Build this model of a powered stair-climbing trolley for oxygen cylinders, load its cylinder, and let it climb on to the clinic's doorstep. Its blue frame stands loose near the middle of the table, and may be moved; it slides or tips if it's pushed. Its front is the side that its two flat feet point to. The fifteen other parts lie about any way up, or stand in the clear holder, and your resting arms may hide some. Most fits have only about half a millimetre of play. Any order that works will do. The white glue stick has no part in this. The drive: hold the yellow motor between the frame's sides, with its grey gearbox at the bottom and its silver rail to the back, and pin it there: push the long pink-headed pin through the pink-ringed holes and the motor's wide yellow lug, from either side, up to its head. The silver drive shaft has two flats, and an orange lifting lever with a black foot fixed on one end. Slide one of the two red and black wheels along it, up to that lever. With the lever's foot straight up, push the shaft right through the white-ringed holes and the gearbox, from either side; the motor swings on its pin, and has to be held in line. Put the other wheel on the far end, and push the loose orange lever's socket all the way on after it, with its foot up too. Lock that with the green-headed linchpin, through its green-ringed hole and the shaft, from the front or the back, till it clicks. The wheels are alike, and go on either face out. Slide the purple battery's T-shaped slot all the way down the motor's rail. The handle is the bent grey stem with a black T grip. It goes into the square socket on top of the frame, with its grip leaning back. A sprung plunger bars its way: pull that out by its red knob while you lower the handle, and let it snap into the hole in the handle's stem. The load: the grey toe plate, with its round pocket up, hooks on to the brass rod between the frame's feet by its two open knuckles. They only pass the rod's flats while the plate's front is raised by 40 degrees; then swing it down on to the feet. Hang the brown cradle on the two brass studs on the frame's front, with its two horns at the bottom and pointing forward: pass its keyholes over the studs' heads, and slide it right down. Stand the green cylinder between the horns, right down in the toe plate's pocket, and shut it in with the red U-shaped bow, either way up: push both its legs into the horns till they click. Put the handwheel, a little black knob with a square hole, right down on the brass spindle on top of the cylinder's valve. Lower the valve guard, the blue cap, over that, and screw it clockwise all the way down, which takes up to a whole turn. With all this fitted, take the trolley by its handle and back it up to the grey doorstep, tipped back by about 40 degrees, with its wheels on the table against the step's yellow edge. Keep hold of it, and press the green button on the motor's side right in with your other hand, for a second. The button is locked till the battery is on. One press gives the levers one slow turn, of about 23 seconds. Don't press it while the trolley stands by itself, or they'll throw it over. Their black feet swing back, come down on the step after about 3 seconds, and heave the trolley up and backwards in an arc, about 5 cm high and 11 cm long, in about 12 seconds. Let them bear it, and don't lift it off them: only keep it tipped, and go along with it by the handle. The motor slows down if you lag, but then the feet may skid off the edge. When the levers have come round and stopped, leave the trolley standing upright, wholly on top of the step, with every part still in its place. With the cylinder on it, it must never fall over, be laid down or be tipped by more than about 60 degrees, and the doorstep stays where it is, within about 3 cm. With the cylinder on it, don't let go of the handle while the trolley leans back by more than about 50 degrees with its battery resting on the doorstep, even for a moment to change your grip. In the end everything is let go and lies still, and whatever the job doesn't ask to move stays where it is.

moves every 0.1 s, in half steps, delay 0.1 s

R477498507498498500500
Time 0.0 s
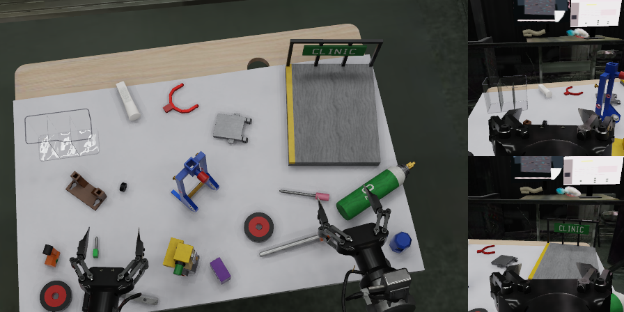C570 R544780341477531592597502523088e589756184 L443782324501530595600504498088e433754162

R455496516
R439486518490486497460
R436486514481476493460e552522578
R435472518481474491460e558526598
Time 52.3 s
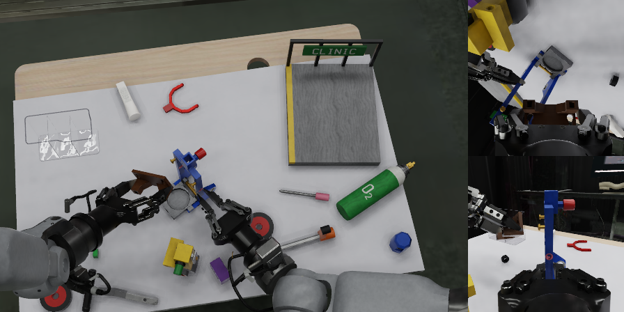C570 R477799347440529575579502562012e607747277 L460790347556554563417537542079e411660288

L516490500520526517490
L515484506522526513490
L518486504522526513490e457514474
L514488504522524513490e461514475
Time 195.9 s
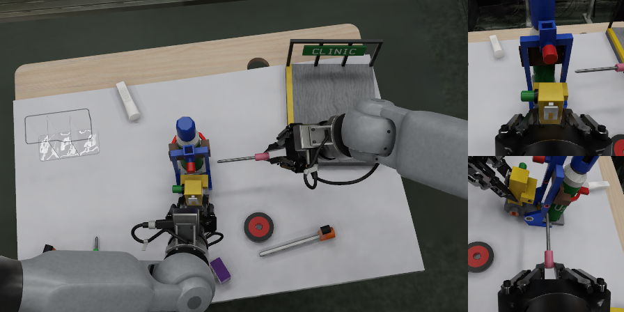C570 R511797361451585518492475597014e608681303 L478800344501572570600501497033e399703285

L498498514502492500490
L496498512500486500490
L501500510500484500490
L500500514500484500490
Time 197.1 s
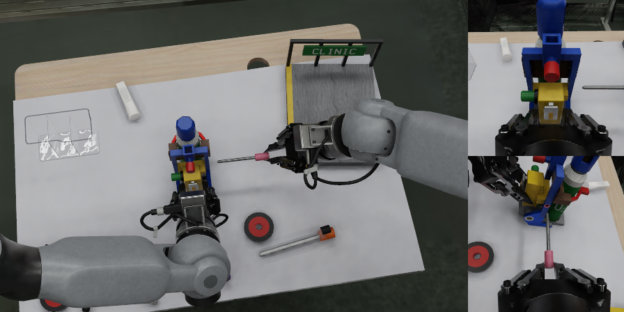C570 R511797361451585518492475597014e608681303 L478800351492571570600502510033e404704289

Le505490505
hold
hold
hold
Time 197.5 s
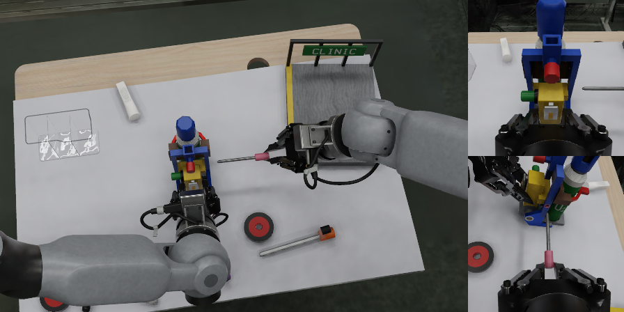C570 R511797361451585518492475597014e608681303 L478800352492571570600502510033e404703289

R494500499
R488502498
R488500498
R488500498
R484500500
R486498498
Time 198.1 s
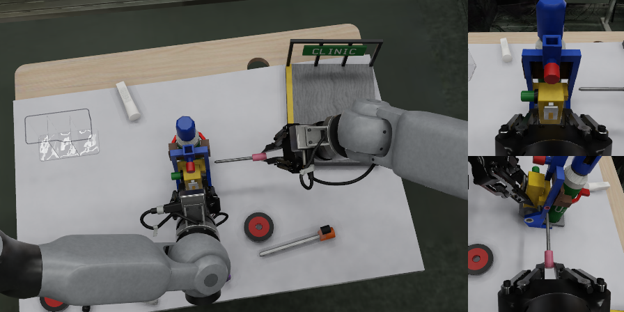C570 R508797361451585518492475597014e607681303 L478800352492571570600502510033e404703289

R488498498
R488500498 Le505486507
R482498498 Le505486507
R482498498
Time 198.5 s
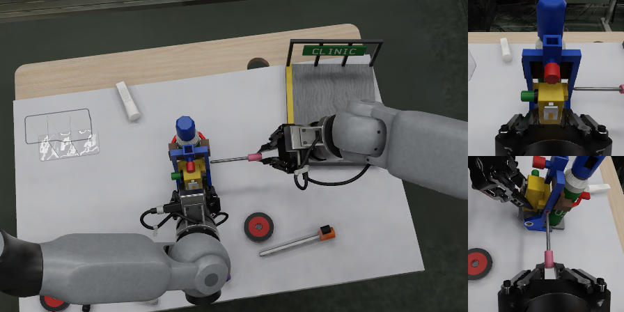C570 R506797361451585518492475597014e606681304 L478800352492571570599502510033e405702290

R482498498
R482500498
R484500498
R484500498e500510502
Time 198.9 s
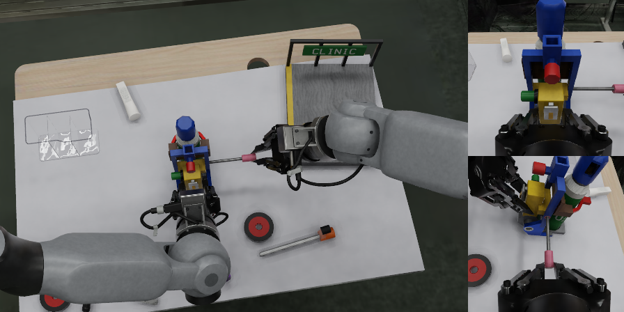C570 R503797360451585518492475597014e604682305 L478800352492571570600502510033e405702290

R484500498e500510502
R484500496
R484500498 Le505488505
R482500498 Le505488505
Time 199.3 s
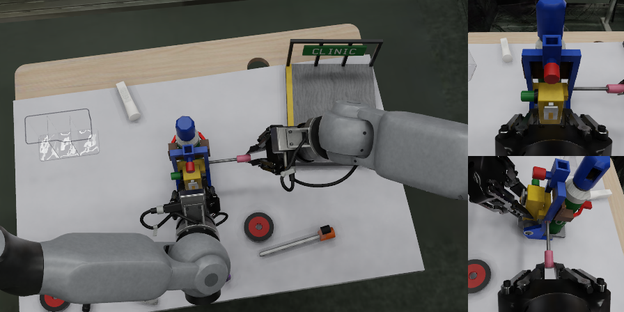C570 R501797360451585518492475597014e603683306 L478800352492571569599502510033e405701290

R486500498
R486500498
R484500498
R484500498
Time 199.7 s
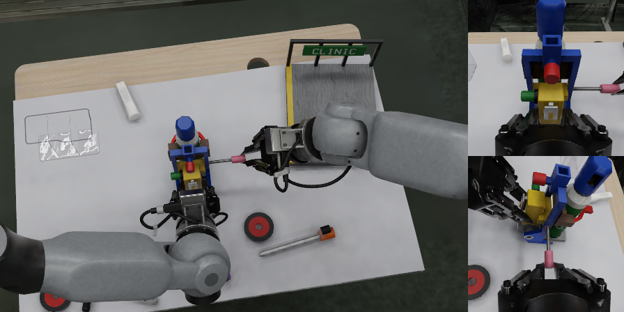C570 R498797360451585518492475597014e602683307 L478800352492571569599502510033e406700291

R484500498
R484500498
R486500498
R486500498
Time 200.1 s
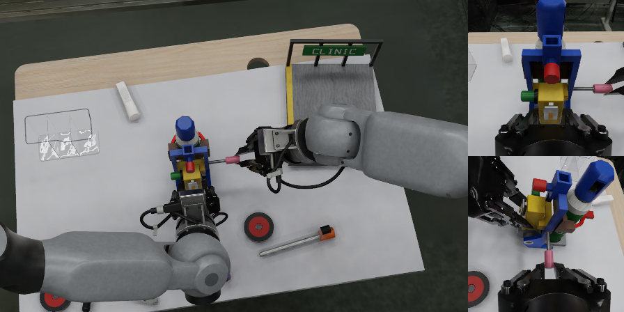C570 R496797360451585518492475597014e600683308 L478800352492571569599502510033e406700291

R484500498 Le505488505
R484500498 Le505488505
R484500498
R484500498
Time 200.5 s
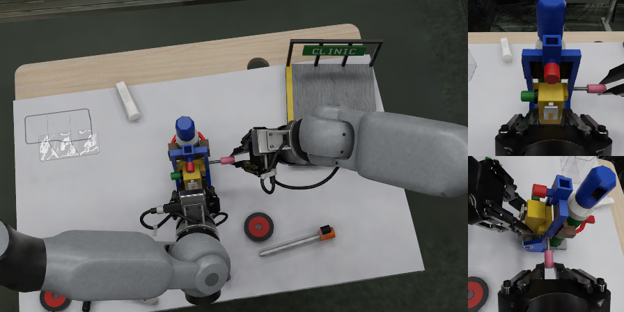C570 R493797359451585518492475597014e599684309 L478800352492571569599502510033e406699292

R486498498
R484498498
R482500498
R482500498
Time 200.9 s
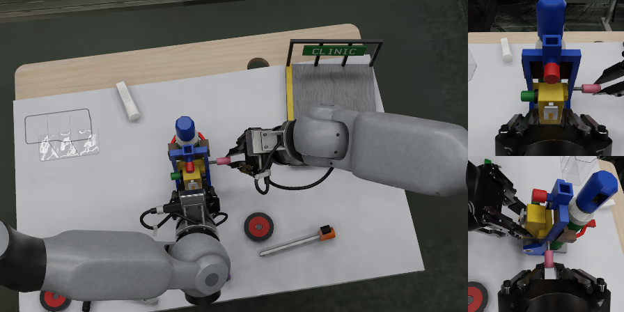C570 R490797359451585518492475597014e597684310 L478800352492571569599502510033e406699292

R484498498
R482498498
R482498498e498512502
R490498499e502510500
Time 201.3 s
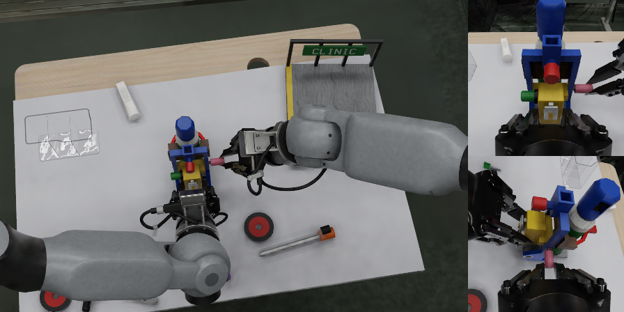C570 R488797359451586518492475597014e596684311 L478800352492571569599502510033e407699292

R494498499 Le503492504
Le503492504
hold
hold
